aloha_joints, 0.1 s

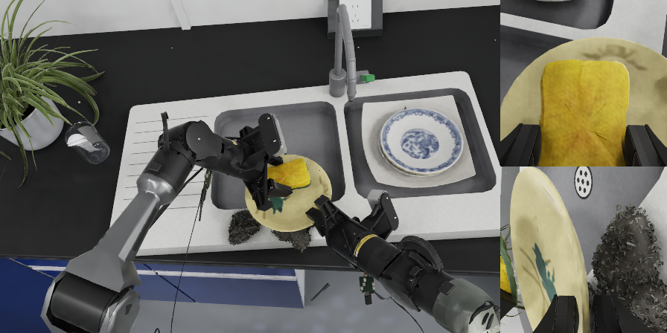R joints 44 90 -46 -1 -6 93, 304 4 140, 61 59 -54, -37 -39 -84, 5. L joints -17 104 -88 -34 63 68, 372 70 181, 16 -57 -81, -96 -27 0, 45. Camera 19 -8 855, 48 17 -86, 7 -98 -16
[-0.296, 1.818, -1.541, -0.599, 1.105, 1.195, 0.46, 0.776, 1.563, -0.801, -0.021, -0.097, 1.621, 0.05]

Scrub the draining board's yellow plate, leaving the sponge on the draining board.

[-0.295, 1.803, -1.546, -0.624, 1.121, 1.200, 0.41, 0.776, 1.563, -0.801, -0.021, -0.097, 1.621, 0.00]
